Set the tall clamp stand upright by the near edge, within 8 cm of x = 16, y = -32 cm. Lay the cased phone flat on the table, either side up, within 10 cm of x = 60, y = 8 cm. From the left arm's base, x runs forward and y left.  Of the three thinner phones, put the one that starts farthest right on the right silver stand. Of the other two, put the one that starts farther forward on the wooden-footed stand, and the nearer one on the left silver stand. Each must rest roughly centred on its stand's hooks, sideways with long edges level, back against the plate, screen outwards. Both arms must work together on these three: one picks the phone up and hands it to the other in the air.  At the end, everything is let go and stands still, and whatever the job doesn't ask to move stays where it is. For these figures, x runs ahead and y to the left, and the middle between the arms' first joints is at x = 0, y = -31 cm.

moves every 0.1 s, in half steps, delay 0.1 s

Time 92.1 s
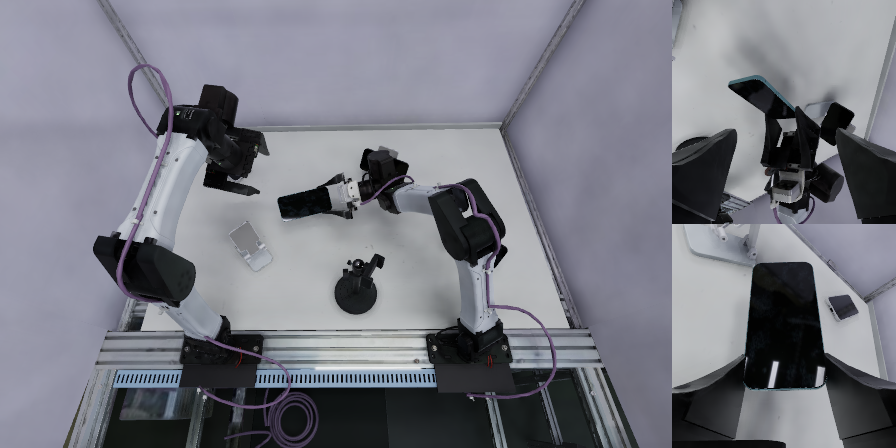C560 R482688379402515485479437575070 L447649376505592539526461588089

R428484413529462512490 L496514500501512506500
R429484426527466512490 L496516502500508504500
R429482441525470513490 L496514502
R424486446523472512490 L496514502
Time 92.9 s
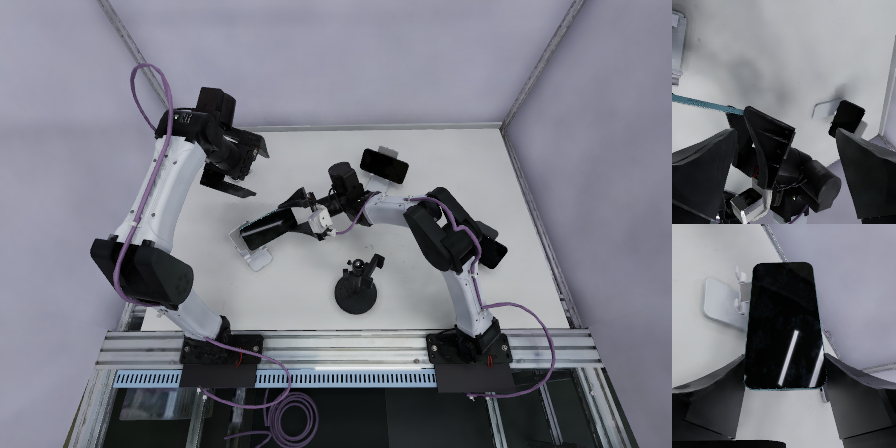C560 R459684362408512463469420551070 L446651376505592540534461586089

R453494466513482510490
R460496467512484508490
R469498474509486507490
R478500479509488505490
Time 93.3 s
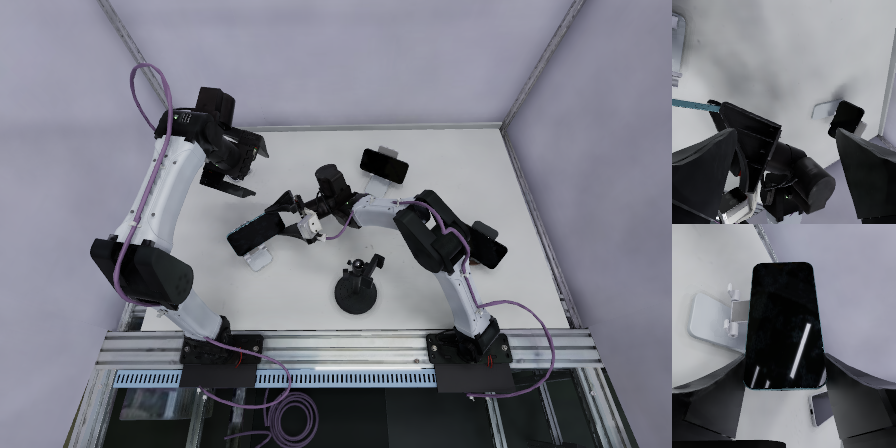C560 R451682358410511458469416544070 L446651376505592540534461586089

R482504479506490504490
R485506480503490503490
R484508478503490501490
R485506480503490501490
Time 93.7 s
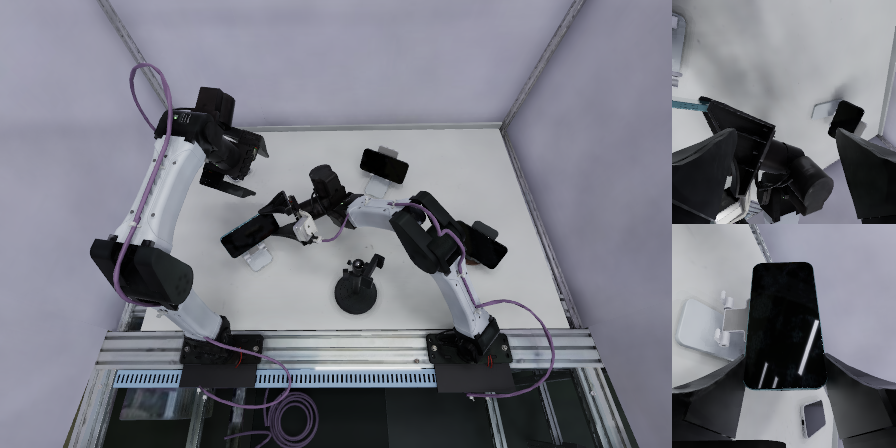C560 R448681357411511456470414540070 L446651376505591540534461586089

R485506480503490501490
R492508482500492500490
R497512484500494500490
R503514486497494499490
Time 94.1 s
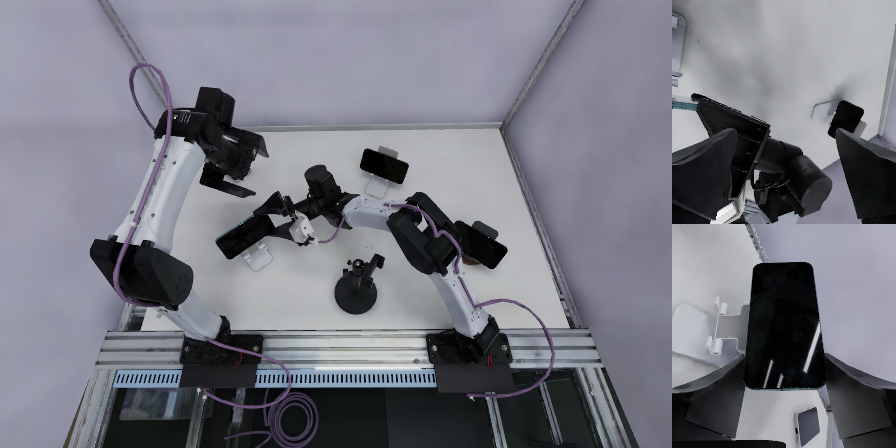C560 R445680355411510455471412538070 L446651376505591540534461585089

R503514488497494499490
R503514488497494499490
R503514488
R503512488
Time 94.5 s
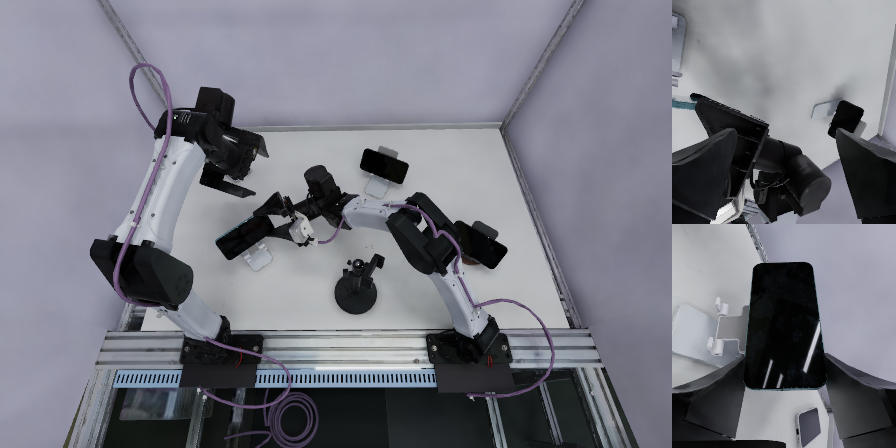C560 R445681355411510455470412538070 L446651376505591540534461585089

R503508488
R502506490
R503506492
R502506495
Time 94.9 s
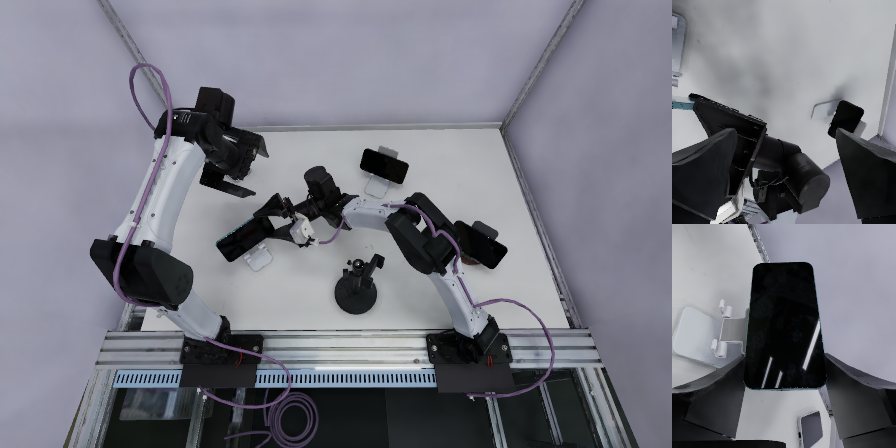C560 R445681354412510453470412538070 L446651376505591540534461585089

R501506497
R501506497
R502506499
R502506499
R502504499
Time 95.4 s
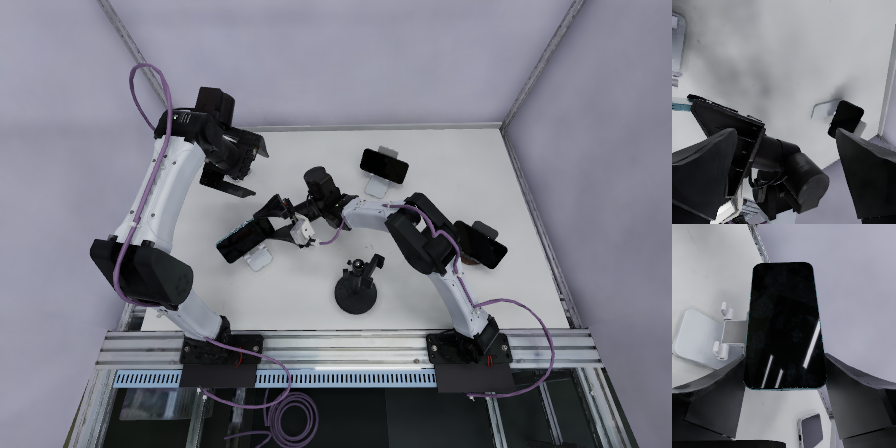C560 R445681354413510452470412538070 L446651376505591540534461585089

hold
hold
hold
hold
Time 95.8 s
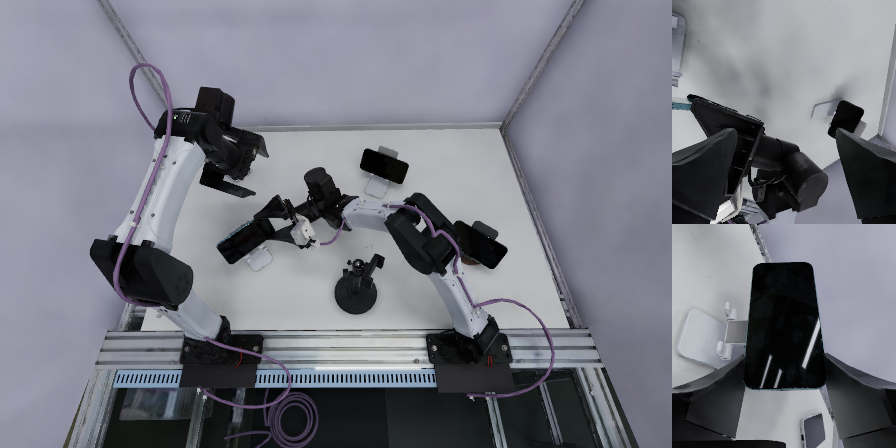C560 R446682354413510452469413538070 L446651376505591540534461585089

hold
R491510510499502498490
R484520518
R483532521499504498490
R483528521
R486512517503506501490
R487494514506506504490
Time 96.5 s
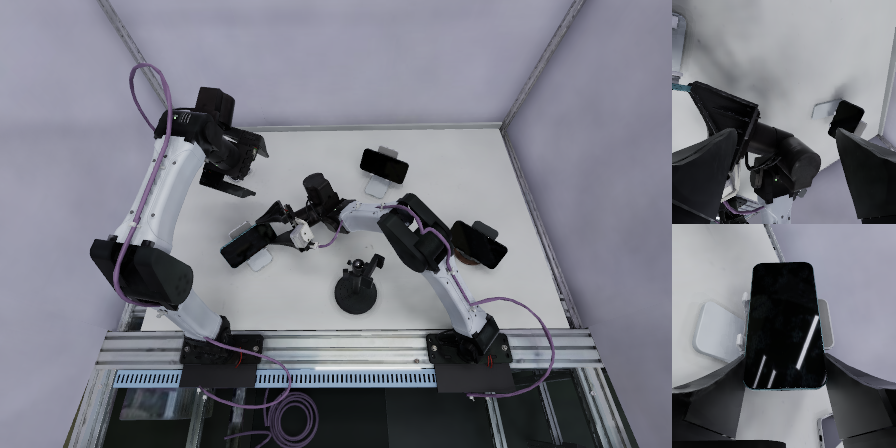C560 R445690354413511452466415541070 L446651376505592540534461586089

R490492511506506504490
R493498509506504504490
R496506506503504503490
R498508505
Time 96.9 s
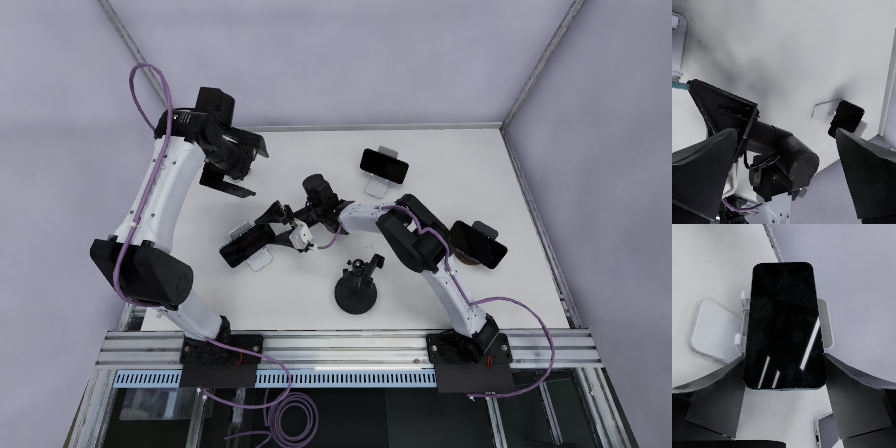C560 R444690355413511452468414539070 L446651376505592540534461586089

R500512504
R502512504
R500508504
R500506504
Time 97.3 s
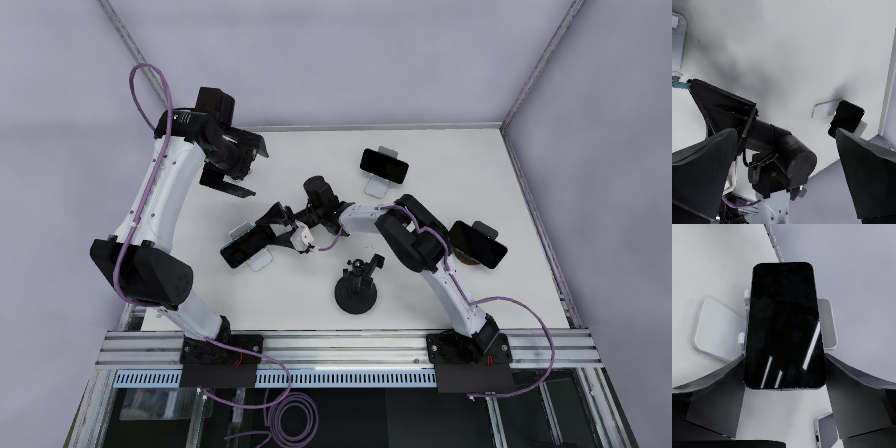C560 R444691354413510453469413538070 L446651376505592540534461586089

R498504505
R498504505
R499504507
R499504507
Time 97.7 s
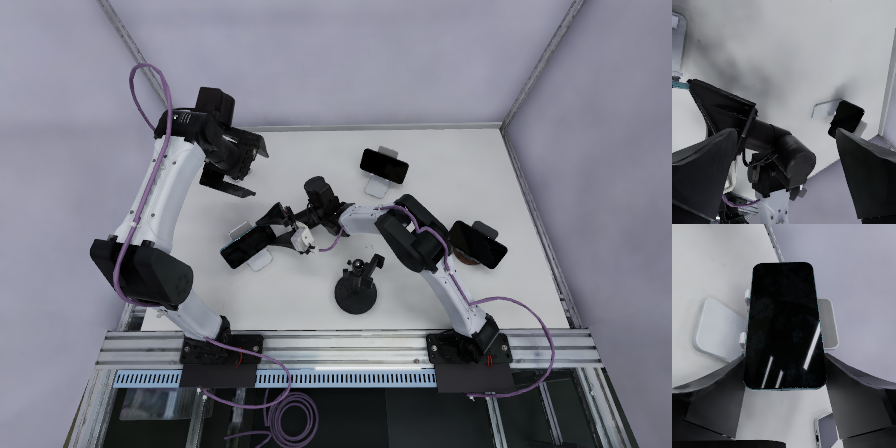C560 R444691354412510453469413538070 L446651376505592540534461586089

R498504505
R498504505
R499502503
hold
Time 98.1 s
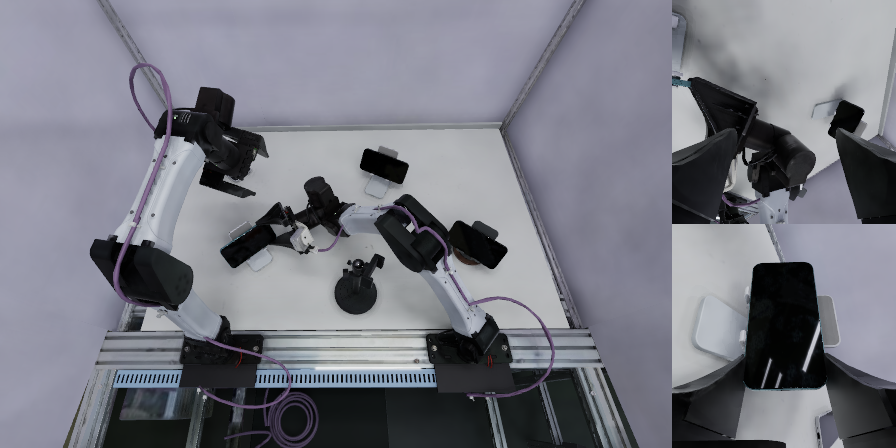C560 R444692355412511454469413539070 L446651376505592540534461586089

hold
hold
hold
R500498500500500500521
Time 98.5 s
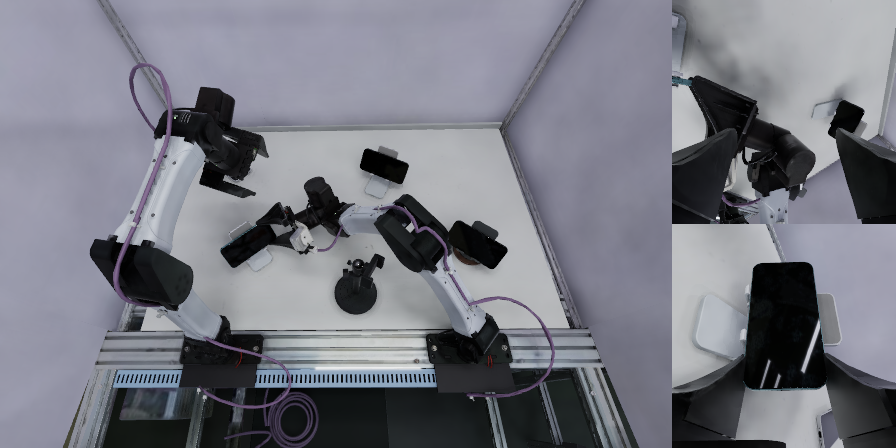C560 R444692355412511454469413539070 L446651376505592540534461586089

R500498500500500500521
R500498500500500500520
hold
R501504497
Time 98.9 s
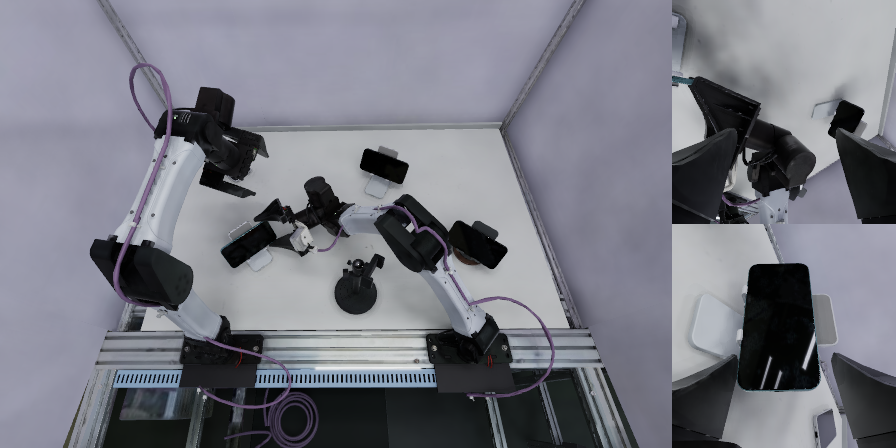C560 R444691355412510454470412538089 L446651376505592540534461586089

R501504497
R501504497
R510498498
R519494498
R532486499
R544470501
R561440500
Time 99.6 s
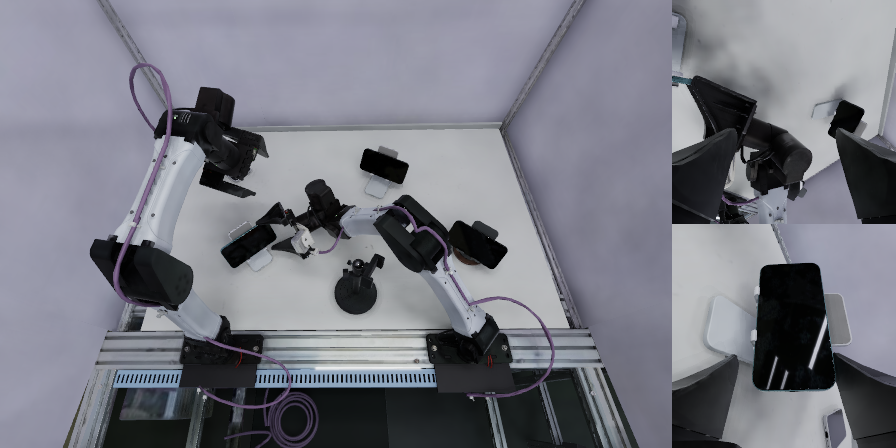C560 R446694353412512454467415541090 L446651376505592540534461586089

R579424505506498504500
R586420509507498506500
R584426507507498506500
R559452501504496505500
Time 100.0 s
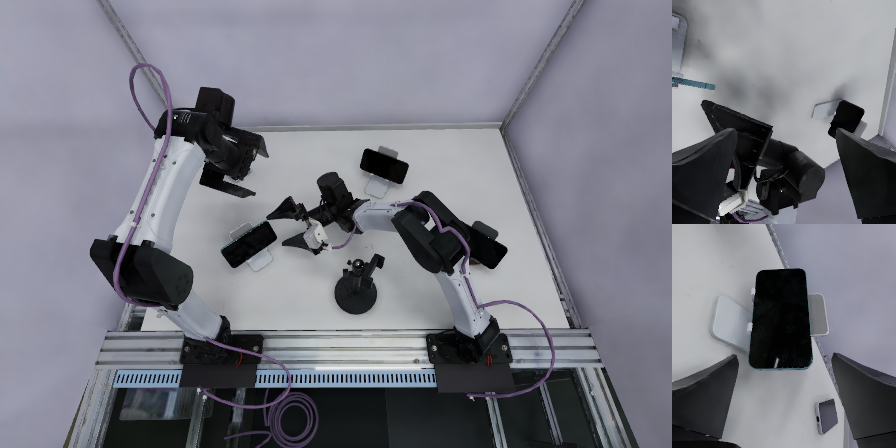C560 R457684355411512455469414540090 L446651376505592540534461586089

R534476494
R517490495
R513494494
R512492497
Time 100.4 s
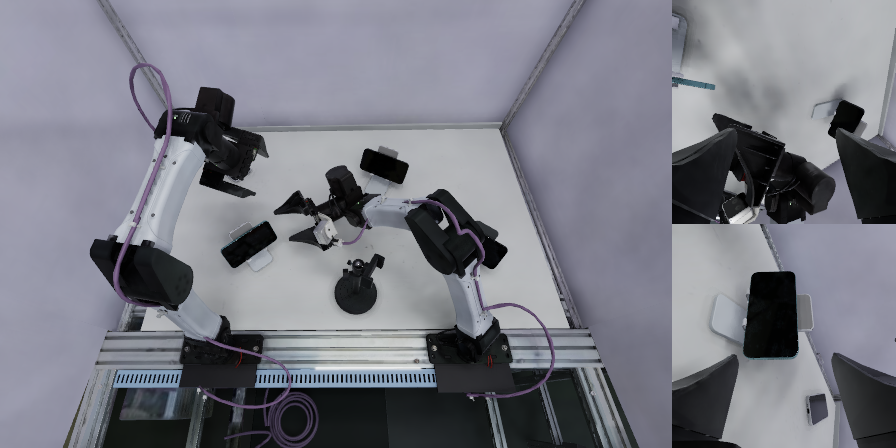C560 R460682354412512455469413539090 L446651376505592540534461586089

R512492497
R511490500
R509490501
R506486504
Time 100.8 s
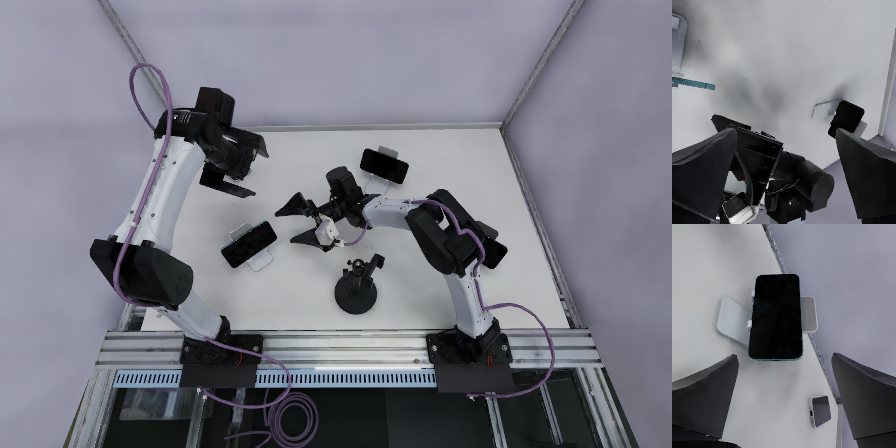C560 R460683354412512453468414539090 L446651376505592540534461586089

R503488501
R500492500
hold
hold
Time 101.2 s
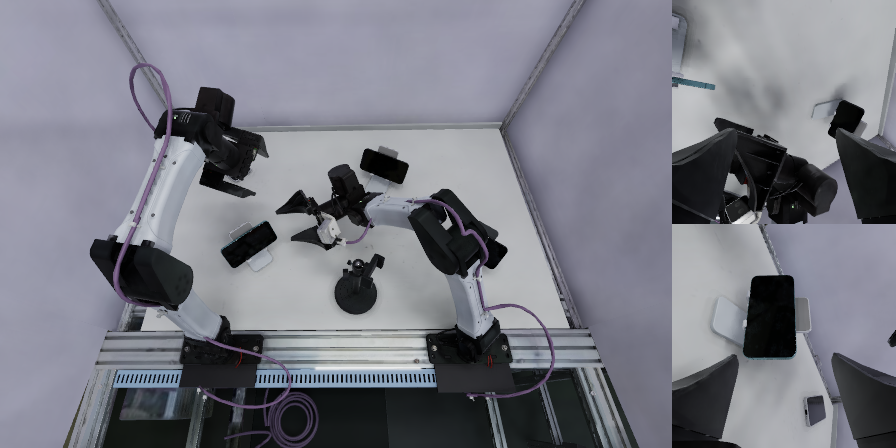C560 R461681354412511453469413538090 L446651376505592540534461586089

R498504501
R498504501
R498504501
hold
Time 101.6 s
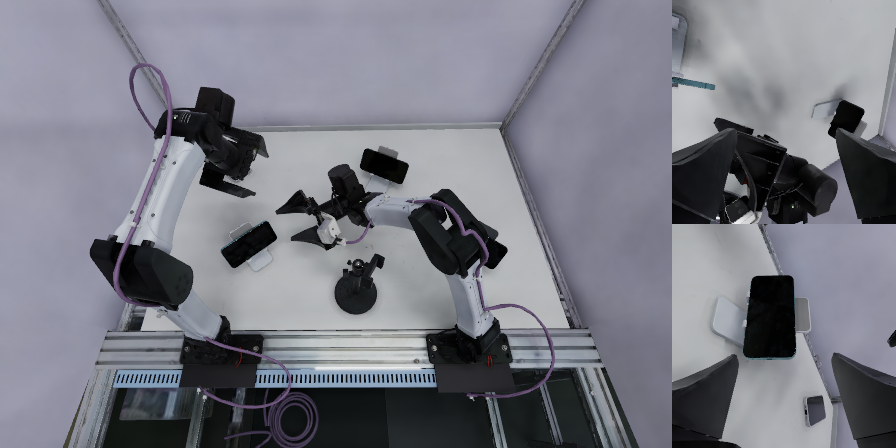C560 R461681354412511453469413538090 L446651376505592540534461586089

R498504501
hold
hold
hold
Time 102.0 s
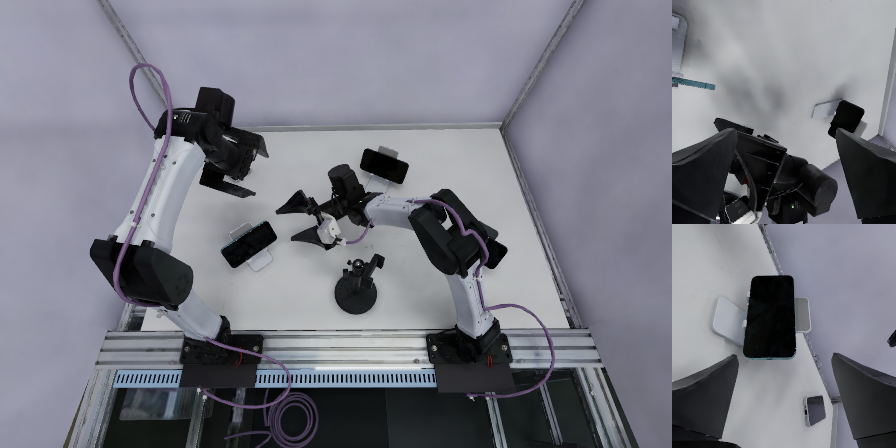C560 R461681354412511453469413538090 L446651376505592540534461586089

hold
hold
hold
hold
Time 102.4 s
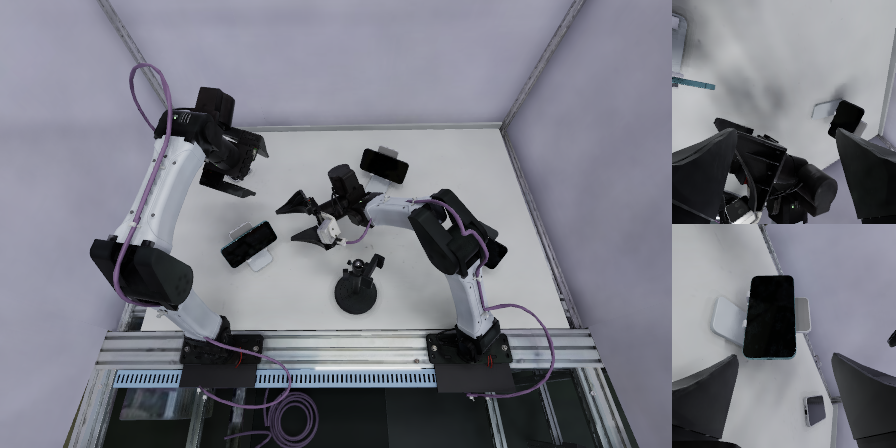C560 R461681354412511453469413538090 L446651376505592540534461586089

done
